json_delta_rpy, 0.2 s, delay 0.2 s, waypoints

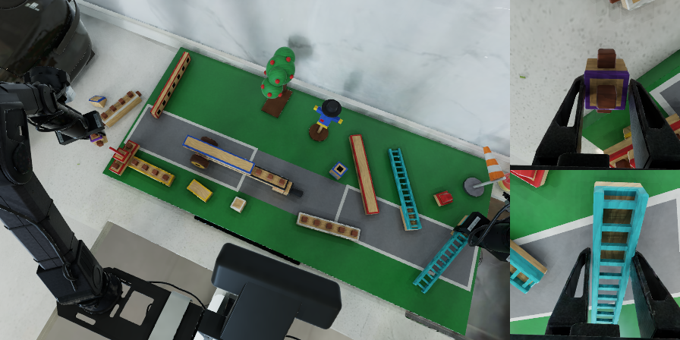R 391 -441 74, 11 1 -99, -37 -93 -5, 31. L 310 532 65, 14 10 -98, 70 -71 2, 31. Camera 179 19 740, 27 10 -96, 35 -94 0

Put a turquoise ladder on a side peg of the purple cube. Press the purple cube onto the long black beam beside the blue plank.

{"right": {"position": {"x": -18.3, "y": 59.8, "z": 24.2}, "rotation": {"roll": 3.4, "pitch": -2.6, "yaw": 0.4}, "grip": 0.00}, "left": {"position": {"x": 22.1, "y": -42.8, "z": 46.8}, "rotation": {"roll": -3.4, "pitch": -1.3, "yaw": 0.7}, "grip": 0.00}}
